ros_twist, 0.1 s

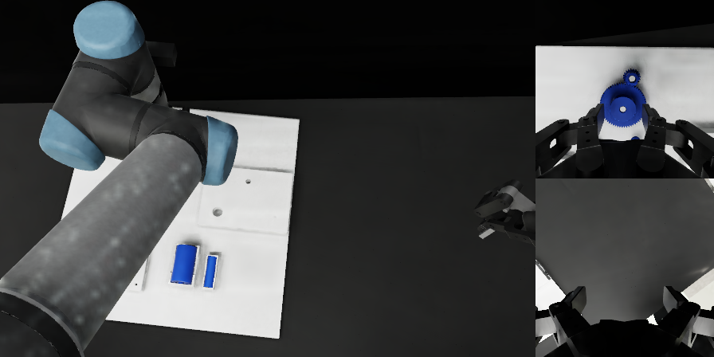R 337 -254 309, 1 -2 -100, -65 -76 1, 85. L 613 202 50, 1 0 -100, -12 -99 0, 44. Camera 224 19 848, 36 -1 -93, -2 -100 0

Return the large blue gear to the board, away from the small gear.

right_twist: {linear: {x: 0.000, y: 0.000, z: 0.000}, angular: {x: 0.00, y: 0.00, z: 0.00}}
right_gripper: {position: 0.085}
left_twist: {linear: {x: 0.000, y: -0.003, z: -0.010}, angular: {x: 0.00, y: 0.00, z: 0.00}}
left_gripper: {position: 0.044}
